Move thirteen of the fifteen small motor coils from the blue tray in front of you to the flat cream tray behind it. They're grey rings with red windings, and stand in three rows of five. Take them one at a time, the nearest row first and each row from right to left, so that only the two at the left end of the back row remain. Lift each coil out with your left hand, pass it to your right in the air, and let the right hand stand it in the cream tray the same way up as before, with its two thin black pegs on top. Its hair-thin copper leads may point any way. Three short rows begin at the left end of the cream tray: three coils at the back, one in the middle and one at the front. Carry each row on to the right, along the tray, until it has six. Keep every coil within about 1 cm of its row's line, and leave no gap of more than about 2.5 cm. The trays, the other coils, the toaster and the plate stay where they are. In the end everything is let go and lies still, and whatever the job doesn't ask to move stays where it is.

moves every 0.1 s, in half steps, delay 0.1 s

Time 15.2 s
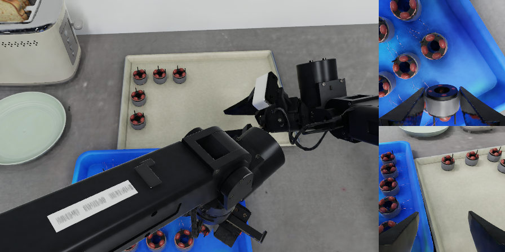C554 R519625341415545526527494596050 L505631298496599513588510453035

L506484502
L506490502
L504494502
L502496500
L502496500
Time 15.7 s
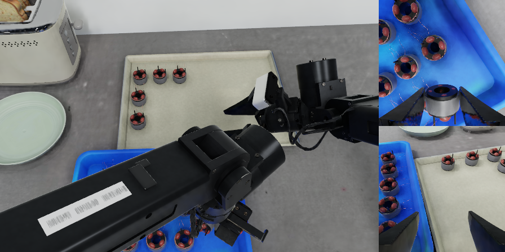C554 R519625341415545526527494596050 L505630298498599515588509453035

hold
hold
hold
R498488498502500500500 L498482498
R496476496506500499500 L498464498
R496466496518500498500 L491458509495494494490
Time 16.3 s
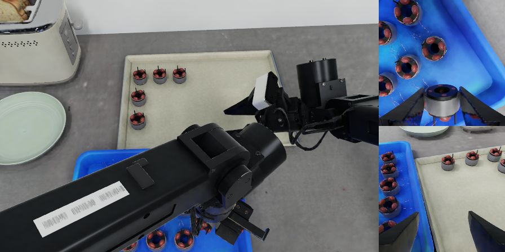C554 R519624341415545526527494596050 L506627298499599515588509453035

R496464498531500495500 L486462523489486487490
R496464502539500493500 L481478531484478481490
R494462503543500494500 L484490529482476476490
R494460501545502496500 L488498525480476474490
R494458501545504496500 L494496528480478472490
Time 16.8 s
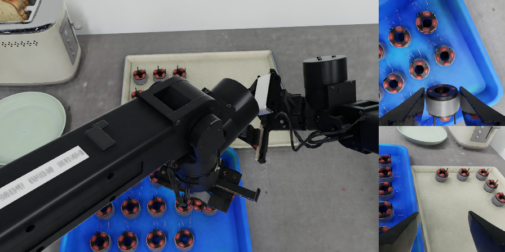C554 R518617339416540536525470592050 L503620304511599508594493466035

R490458501544504498500 L495496532480478470490
R488458497544504500500 L496498530480478470490
R483466491544506502500 L494500530480478470490
R481468488542506501500 L495498532483478468490
R477474488542508503500 L497498532483478468490
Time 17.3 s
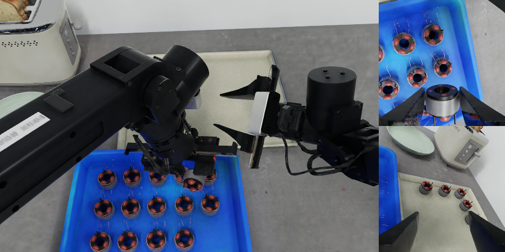C554 R515611336417527548526442577050 L500618312532595499594468487035

R477478486542508505500 L498500530482480470490
R475484484542510505500 L496500530480482470490
R475486484542510507500 L496500530481482468490
R479494486539510509500 L497498532483482466490
R481498488539510511500 L497494532485484467490
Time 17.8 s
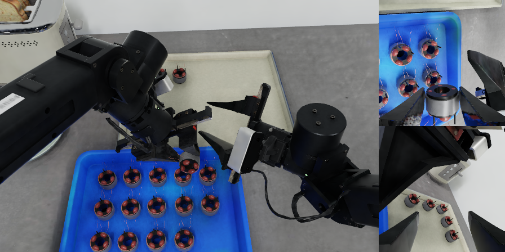C554 R509611331418509557530423556050 L498618319554584496584447509035

R487498491533512511500 L495496532483484468490
R491498493529510510500 L495496532483486468490
R491506491519506508500 L497494534485486467490
R487516485510500505500 L497490538489486465490
R487512483 L499486542491486463490
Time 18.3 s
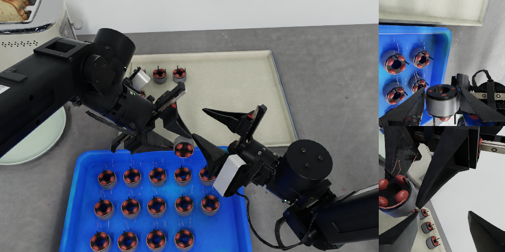C554 R506614331423490564539415534050 L495617326571570494569433528035

R488510481498494500500 L500484544493488463490
R486508481496492498500 L503484532498494472490
R485508483496492498500 L504484522498496476490
R495504492 L505490516494498477490
L501496518492496477490
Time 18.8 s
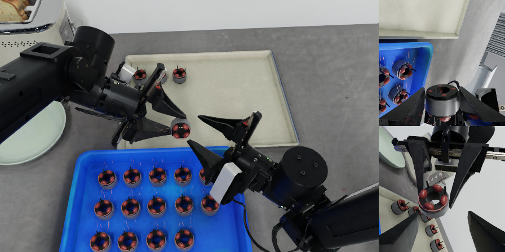C554 R504616329422491561538415536049 L494615333583555499551422537035

L497502512493498483490
L499498510495500486490
L501498510493500485490
L499498512493498483490
L499496508497500486490
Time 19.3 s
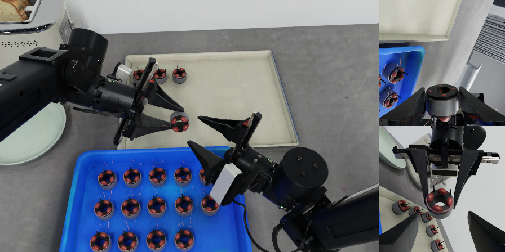C554 R504616329422491561538415536049 L493615337588547500542420542035

L499496508497500488490
L500500506495500488490
L500502504497502490490
L500502500499502494490
hold
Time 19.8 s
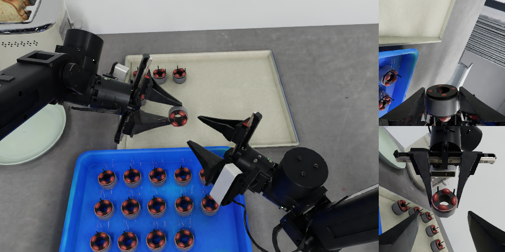C554 R504616329422491561538415536049 L493614339591542501537418544035

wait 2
R489500511500498502500
R480502520
R485506515498498502500
R485508511
R485506513498496502500
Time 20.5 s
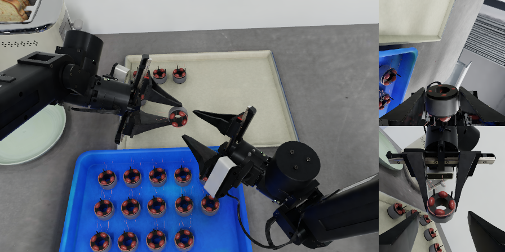C554 R502615332422489561539415536049 L493614339592540500536418544035

R483508513
R485508511
R487506507
R490506505
R487508507
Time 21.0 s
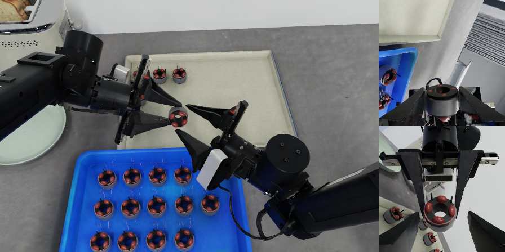C554 R499615335421488560540416536049 L493614339592540500536418544035

R487508507
R492508505
R496506502
R498506500
R500506500
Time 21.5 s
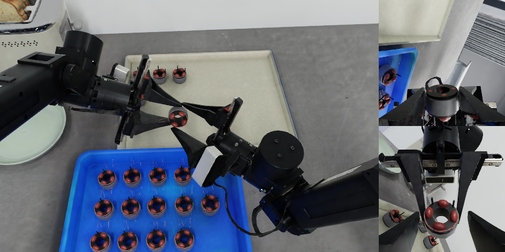C554 R497615336421489560540416537049 L493614339592540500536418544035

R500506502
R500506502
R500506500
hold
hold
hold
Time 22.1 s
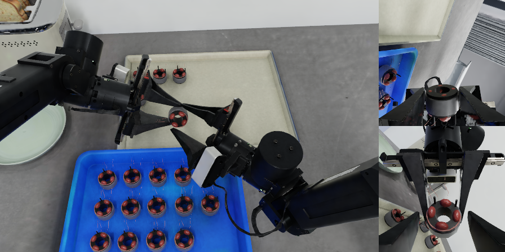C554 R497616336421489560539416537049 L493614339592540500536418544035

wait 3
R500500500498500500471
R500500500498500500471
R500500500500500500483
R500500500500498500486
R500498500500498500486
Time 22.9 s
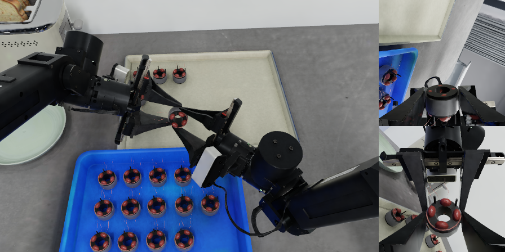C554 R497616336421489560539416537035 L493615339592540500536418544035

R500500500500500500486
L500498500500500500515
L500498500500500500515
R500498502 L500500500500500500510
R500494502
R500494502 L488496501
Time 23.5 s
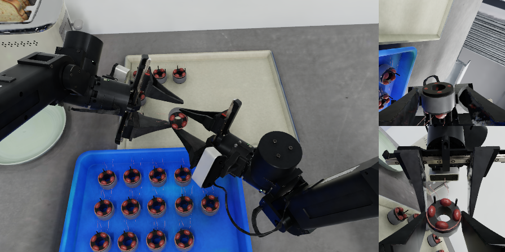C554 R497617336421491560539416538035 L493614338592539500535418544048

R500494500 L476490500
R500494500 L468488499
L470488498
R496502506494500501490 L468484493
R493506513488500503490 L463482491
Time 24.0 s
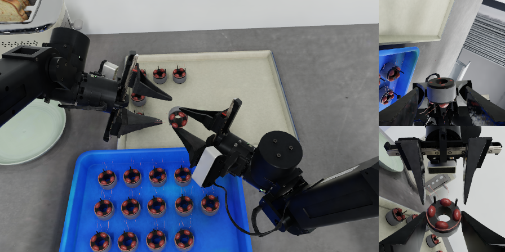C554 R497616336421490560539416538035 L487612339592540500535418544048

R490516525476502502490 L468490473508506503500
R487526535466504503490 L475502458518510505500
R488534543458508503490 L492512455527514510500
R488538545456508502490 L501516462533518513500
R486538545455508504490 L505520468537520515500
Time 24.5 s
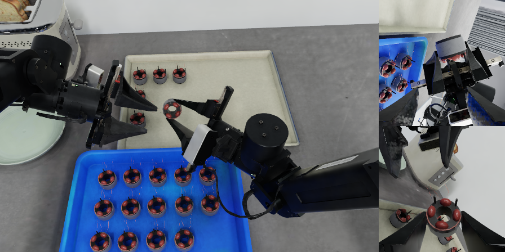C554 R494618343422500563543427553035 L482612332591542499540415533048

R486536545455510504490 L505520468537520513500
R486536543455512504490 L505520468537520513500
R488536543456512502490 L504518470537520515500
R488538543456512502490 L504518470537522515500
R488538543458512503490 L505518468535522513500
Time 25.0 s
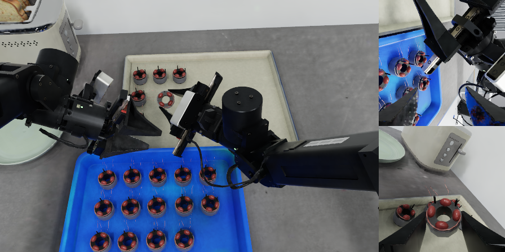C554 R489623353427518566551449570035 L483617325586551497551414501048

R487538541458514503490 L505520468535522513500
R489536541458516503490 L505520468535522513500
R487536541460516503490 L504518470537524515500
R487536541460516503490 L504518470535524515500
R489536539460518503490 L505518468535526513500
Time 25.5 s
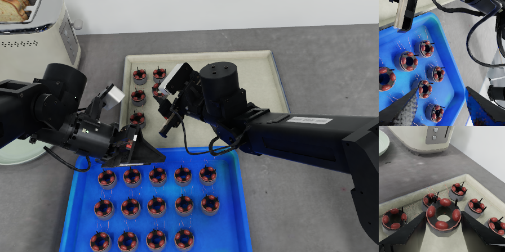C554 R485628364434536566560474575035 L484621317581559496555422470048

R491536537460518501490 L503520468535526513500
R493532532466516501490 L502520470535526513500
R494532526472514500490 L504518470533526513500
R496526520478512498490 L505518468533526513500
R497520512484508499490 L505518468533526513500
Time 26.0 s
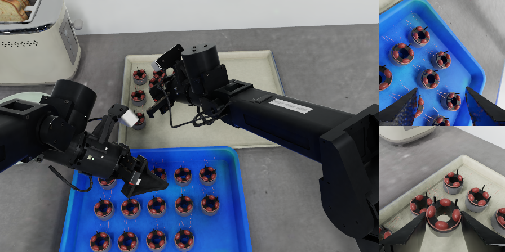C554 R482632373441551562570494571035 L485626310574567496552439440048

R500512506492504499490 L502518470533528513500
R500508502 L502516470533528513500
R500506500 L503518468531528513500
R500504500 L504518470531528513500
L504518470531530513500
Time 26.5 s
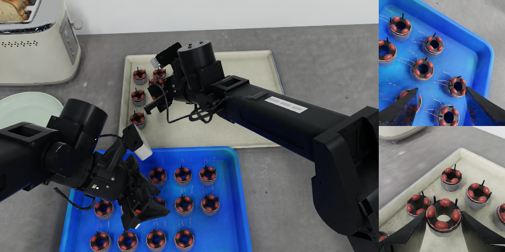C554 R481634374443554561572498569035 L486630303568574497539460417048

L502516470531530511500
L499510482519518508500
L501510484517516507500
L501510482517516507500
L502510480517518507500
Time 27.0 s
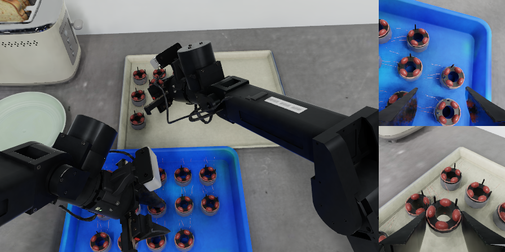C554 R481634374443555561572498569035 L487633298562578498524479405048

L499506488512510505500
L499506490510508505500
L499506488510510505500
L501506486511512507500
L499504490508508505500
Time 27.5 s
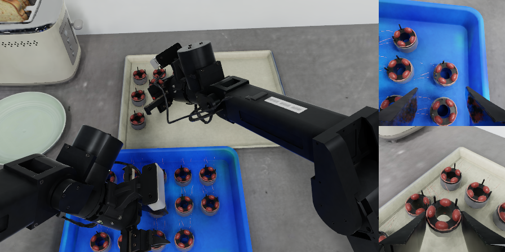C554 R481634374443555561572498569035 L488634296560580499515488402048

L499504490508506505500
L499504490508506505500
L499502492506504502500
hold
hold
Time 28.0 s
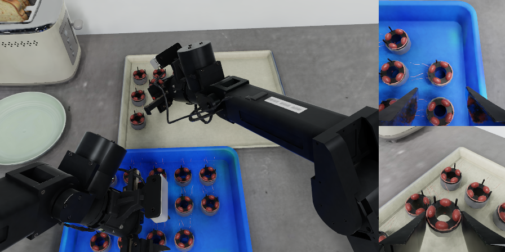C554 R481634374443555561572498569035 L488635294558581500509494401048

hold
hold
hold
hold
hold
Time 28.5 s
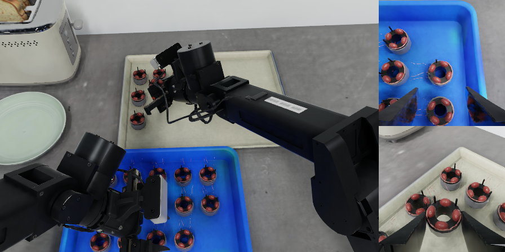C554 R481634374443555561572498569035 L488635294558581501509495401048

R502512500 L510514501
R504522500 L518526501
R504534500 L528540502
R506540500 L530546504
R506532500 L526538506
R506522502 L520528506
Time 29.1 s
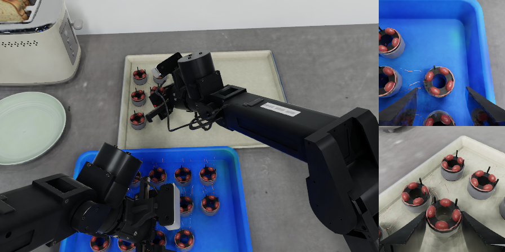C554 R482641373443555561572498569035 L493642294558582500509494401048

R504508504502500500516 L512514505500500500473
R502500504502500500516 L504506502500500502472
R502500502502500500512 L502502502500500500484
R504504500 L502504500500500500486
R504506498 L502502500500500500487
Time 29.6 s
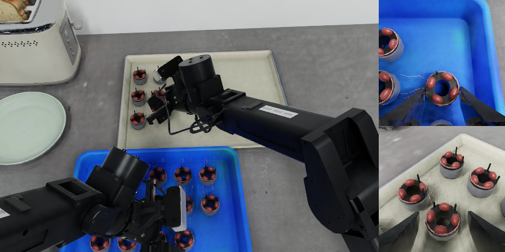C554 R482642374443554562572497569049 L494644294557582501510494401035

R504506498 L502502500500500500486
R504504500
R504502500
R504502500
R506486495 L502490500
R511470491 L500478500
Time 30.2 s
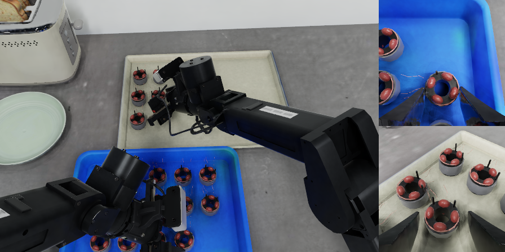C554 R482643373443555562572497569049 L494644294557582501510494401035

R522448480500494502500 L500454500
R531434470502488502500 L500432502
R535446461500476502500 L498430524
R534464455500466500500 L494442544
R523484464498472500500 L493464536
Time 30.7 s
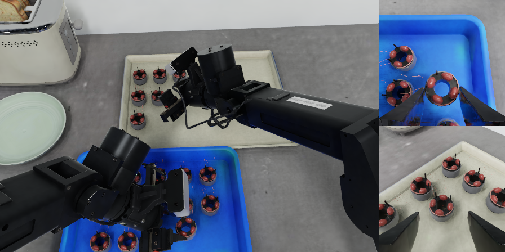C554 R490632368438554557566497575049 L495633298557582502510496401035

R523492462500472500500 L493484538
R528492454500468500500 L496492552496504498490
R525490462500470502500 L496492552
R527490462500470502500 L496490554
R530494452500466502500 L497488558
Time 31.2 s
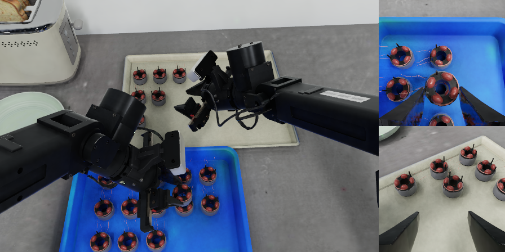C554 R498631360428555542549497587049 L493631311556583502511495401035

R526494456500470502500 L496490552
R528492458502470502500 L494492552
R530492450500466502500 L497492558
R528492456500472502500 L498492548
R524494456500472502500 L495494542
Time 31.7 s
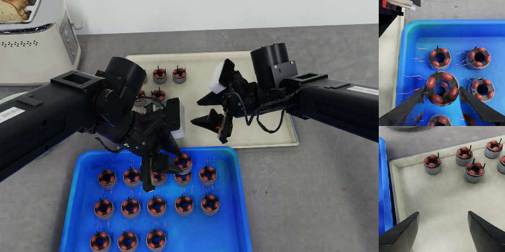C554 R507630352420555525528497596049 L493630327556583502511495401035

R516492451500472502500 L497492540
R516492453498474502500 L497492536
R511490469498482504500 L497494518
R498492474498484504500 L497494512
R490492473500484504500 L499492514
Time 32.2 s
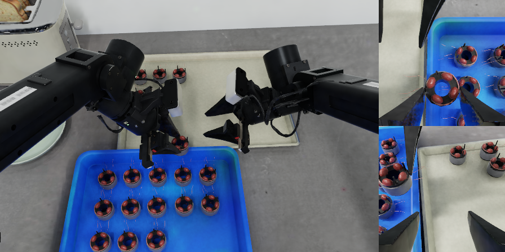C554 R512630345418555511512497599049 L492630336556583502511495401035

R488494473498486504500 L501492516
R488496475498488502500 L499494512
R488496479498488502500 L499494508
R488496481496490504500 L499494508
R486498481496490504500 L499494510
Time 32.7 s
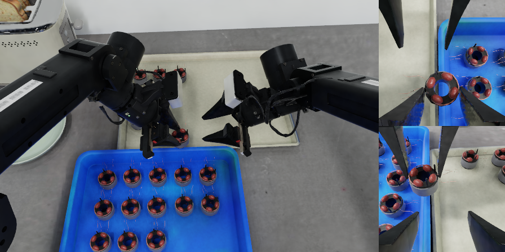C554 R510629342417555506504496600049 L492630341556583502510495401035

R484498481496490504500 L499494508
R487496485496492504500 L500494502
R491496487496494504500 L500494498
R495496490 L500494496
R495498490 L500494496
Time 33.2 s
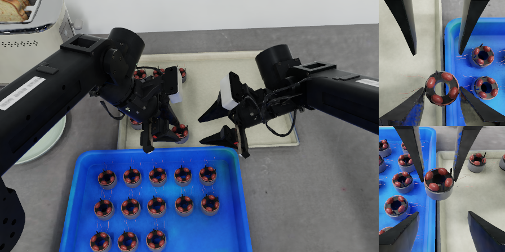C554 R509630340417555502500496600049 L491630343556583502510495401035

R495496492 L500494496
R495496492 L500494496
R497498494 L500496496
R498500496
hold
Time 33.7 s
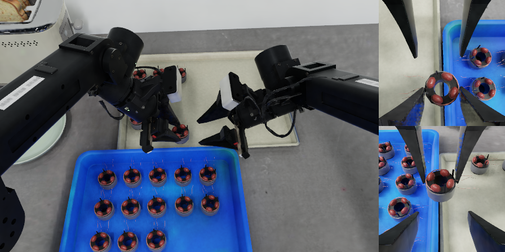C554 R509629340416554500499498600049 L492630342557582500509494401035

hold
hold
R488506497
R478512494
R466514495
R462512499
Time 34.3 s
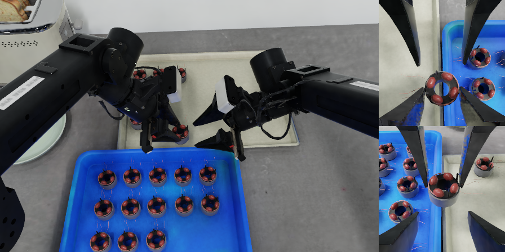C554 R506630338415553499498498600049 L492630342557582500509494401035

R470508503
R477504506
R489500507502504498471
R497502508502504498471
R501502506500504498483
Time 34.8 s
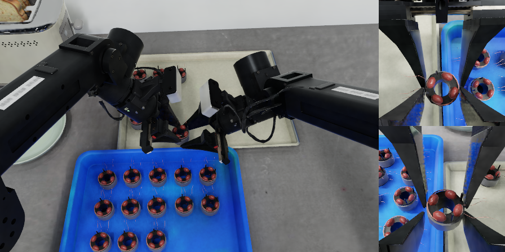C554 R500631338415553499497498600037 L492630342558582499509493401035

R502502504500502498486
R502502504500502498486
R502502504500502498486
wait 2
L500500502500498502514
L498500502500498502514
L498502502500498502511
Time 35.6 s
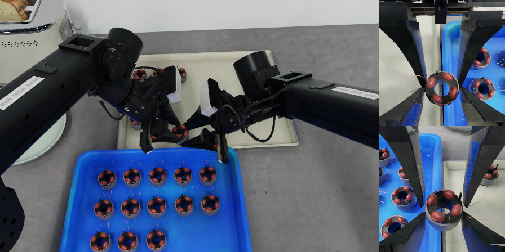C554 R500632338416554500499498600035 L492629342558582500509494401042

R498494498 L498504498
R498494498 L498502498
R498494498
R498494500
R498494500
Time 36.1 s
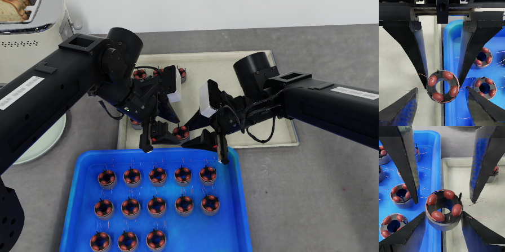C554 R500633338416555500499498600035 L491630342557582501510494401048

R498494500
R506494500 L486496495
R516494501 L473490490
R521496512 L467494467
R520500520 L466500445
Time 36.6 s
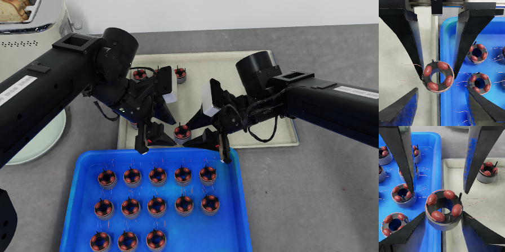C554 R501632339416554500499498600035 L488629340556583500511493401048

R513502517 L480500450
R494510520496502498490 L486502451
R478512528 L487508443
R469514532498504500490 L485508439
R468518527496508498490 L485508441
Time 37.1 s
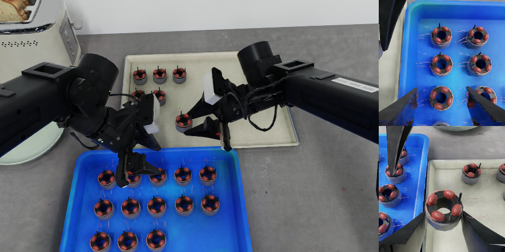C554 R500631345415553501499496600035 L483630325556583499511492401048

R467516531496510498490 L485508439
R469514534498510496490 L487508439
R471514532498510496490 L485508439502500496500
R476516528498510496490 L487508441
R478516524498510496490 L490506449
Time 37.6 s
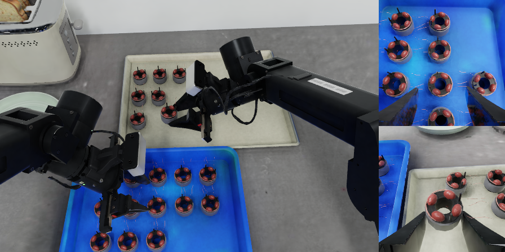C554 R493633352415553505504497600035 L478633308556583500510493401048

R487514517498508496490 L495502469
R491512515498506498490 L496500476
R491510515498506498490 L496500474
R491512513498506498490 L496500474
R491512511500504496490 L498500480
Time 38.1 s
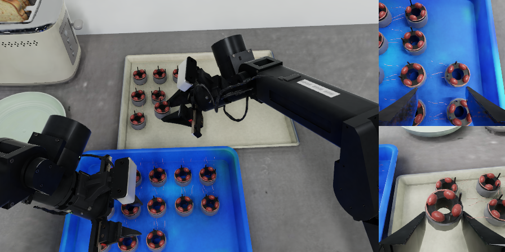C554 R489634355416553508508498600035 L476634299557582500511493401048

R493512509 L499500484
R497512508 L501498492
R498514506498504496490 L501498492
R497514508498506496490 L501498488
R495512508498506496490 L501500486
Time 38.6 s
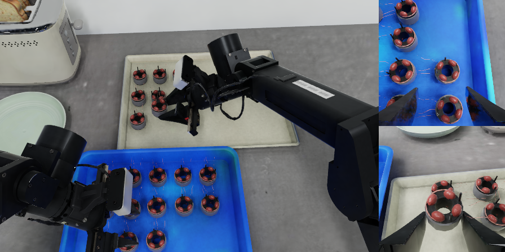C554 R488634356416553509509497600035 L475635296557582500511493401048

R493512509 L501498488
R495510508 L500498494
R500512504 L502496498
R502512502 L504496500
R502512504 L504496500
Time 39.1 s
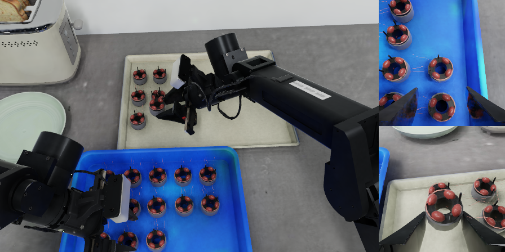C554 R487634357416553510510497599035 L474635294557582501511493401048

R502512504 L502496500
R502512502 L502496500
R502510502
R500506500
hold
hold
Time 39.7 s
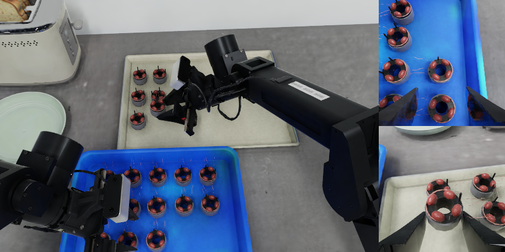C554 R487635358417555510511498599035 L475634294558582501510493401048

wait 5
R500512500 L510514501
R502526500 L522528502
R502538500 L530542502500498500500
R502546500 L532548505
R502538502 L525540508
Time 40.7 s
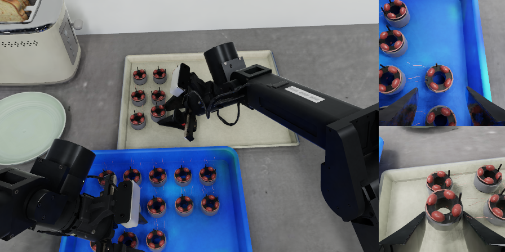C554 R487641357417555510511498599035 L479640293559581500509493401048

R502526502 L517532507
R502512502502500502516 L507518507502496504472
R502502504502500502516 L502510504500496504472
R502502502500500500512 L498506504500498504484
L498506502500498504486
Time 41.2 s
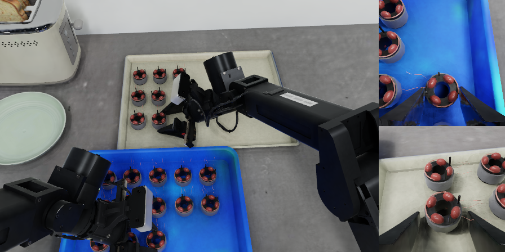C554 R487645357417554511511497599049 L482644294559581501511494401035

R504504498 L498506502500498504486
R504506498 L498506502500498504486
R504506498 L498506502
R502504500 L498506502
L498506502
